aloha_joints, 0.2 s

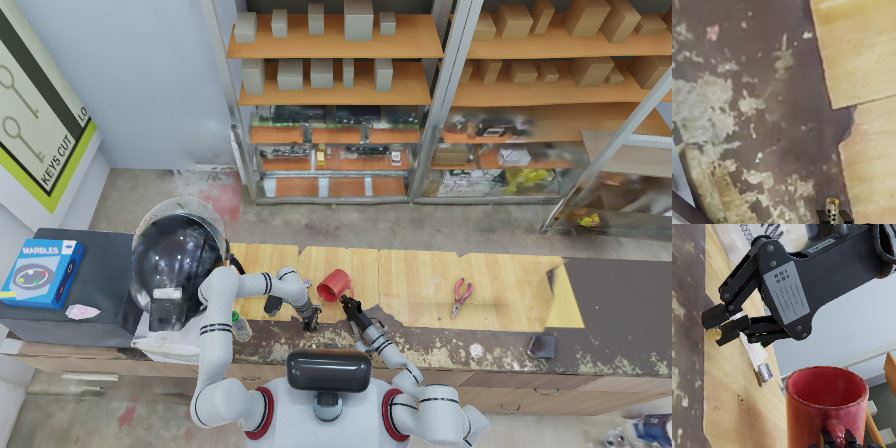R joints -3 109 -133 -81 -167 22 115, 393 -39 83, 79 61 -10, 28 -20 94, 10. L joints 95 80 -11 78 70 50 45, 317 58 31, -5 -18 -98, 97 -25 0, 11. Camera -138 -9 1342, 55 0 -83, 2 -100 1
[1.654, 1.393, -0.201, 1.370, 1.217, 0.875, 0.794, 0.17, -0.058, 1.899, -2.325, -1.418, -2.908, 0.386, 2.001, 0.15]

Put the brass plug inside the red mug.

[1.651, 1.391, -0.203, 1.365, 1.215, 0.880, 0.794, 0.00, -0.058, 1.899, -2.325, -1.418, -2.908, 0.386, 2.001, 0.00]
